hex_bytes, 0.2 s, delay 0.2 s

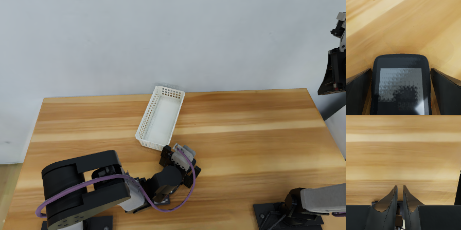R 419 419 350, -4 88 48, 100 0 7, 8. L 70 721 252, 56 34 76, 80 1 -60, 86. Camera 742, 3 85 53, 100 -4 0

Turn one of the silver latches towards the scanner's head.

800800800800800800EA68008008008008008009C6
